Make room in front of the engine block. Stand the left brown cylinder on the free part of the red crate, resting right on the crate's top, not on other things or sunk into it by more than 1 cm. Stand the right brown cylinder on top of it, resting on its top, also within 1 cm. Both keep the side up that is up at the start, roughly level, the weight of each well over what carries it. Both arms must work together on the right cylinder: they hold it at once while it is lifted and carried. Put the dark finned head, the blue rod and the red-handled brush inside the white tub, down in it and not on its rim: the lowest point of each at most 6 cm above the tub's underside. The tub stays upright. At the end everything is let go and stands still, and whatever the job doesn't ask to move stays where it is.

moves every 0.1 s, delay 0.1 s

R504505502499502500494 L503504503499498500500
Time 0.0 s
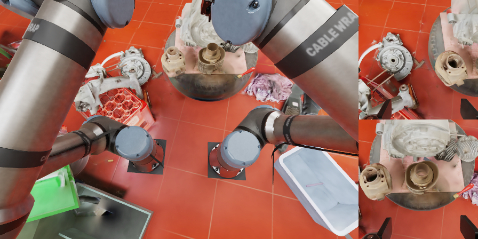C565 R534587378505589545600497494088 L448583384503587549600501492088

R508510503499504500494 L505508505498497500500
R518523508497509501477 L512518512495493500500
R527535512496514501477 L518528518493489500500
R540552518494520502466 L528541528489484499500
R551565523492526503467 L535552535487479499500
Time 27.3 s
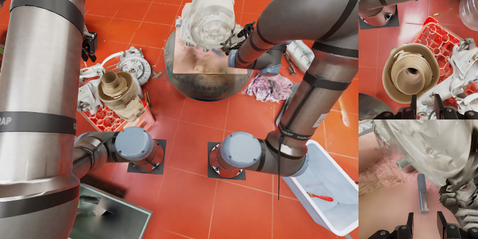C565 R566672434451571551569496572034 L423599352500600500401500517026

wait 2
R499501502
R497503503
R493509508
R490514512
R486519516
R484523518
R484523518
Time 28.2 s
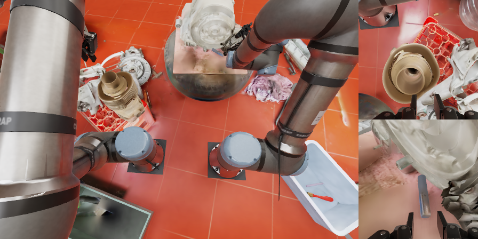C565 R563675437451571551569496572034 L423599352500600500401500517026

R484522517
R487518514
R490514511
R494509507500499500466
R497505504500499500466
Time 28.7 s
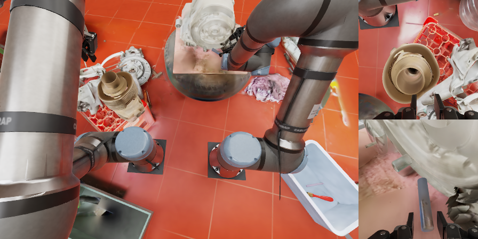C565 R559681441451571551569496572034 L423599352500600500401500517026

R499502503500500500466
hold
R500500501500500500481
R500500500500500500486
R500500500500500500486
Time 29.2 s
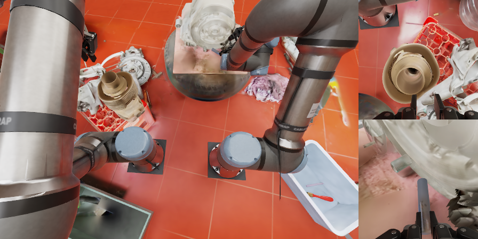C565 R558682442451571551569496573014 L423599352500600500401500517026

R500500500500500500486
R502497497
R505494495
R512487486500502499490
R519480478500503499490
R530474462499509499490
R540472447498514499490
R550475429495522499490
R557479416494528499490
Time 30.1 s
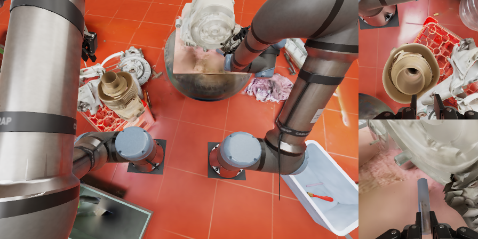C565 R565677434454572553573496568014 L423599352500600500401500517026

R565485407493534499490
R571489402492537499490
R579493404492540500490
R585496407491541500490
R594499414491541501490
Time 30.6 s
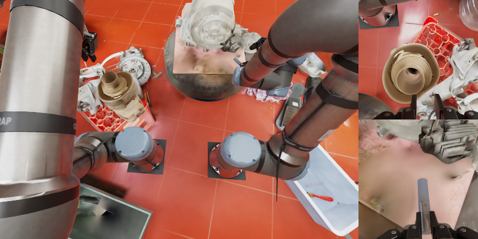C565 R584673407475577559592500540014 L423599352500600500401500517026

R600501420491541502490
R603503422491540503490
R603504423492540503490
R597505417492539504490
R591507411493538504490
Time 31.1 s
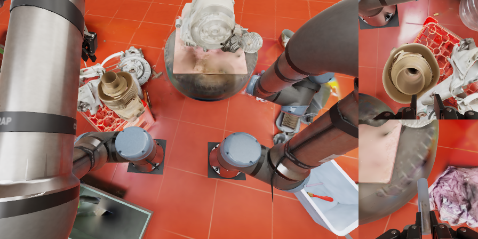C565 R614673383498582557600504498014 L423599352500600500401500517026

R581509403493537505490
R574510396494536505490
R566511390494535505490
R561512386495535505490
R551514382495535506490
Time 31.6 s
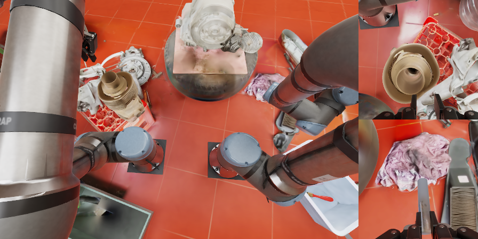C565 R639676354514586549592507460014 L423599352500600500401500517026

R543515380495535506490
R531517378496536507490
R521519376496537508490
R510521376497537508490
R502524376498537508490
